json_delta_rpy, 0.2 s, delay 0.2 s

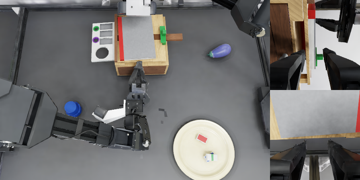R 321 7 110, -1 5 -100, 2 100 5, 29. L 131 3 108, 100 0 1, -1 0 100, 25. Camera -116 8 679, 30 1 -95, -1 -100 -1

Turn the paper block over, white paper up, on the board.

{"right": {"position": {"x": -0.3, "y": 0.6, "z": 0.8}, "grip": 0.47}, "left": {"grip": 0.38}}
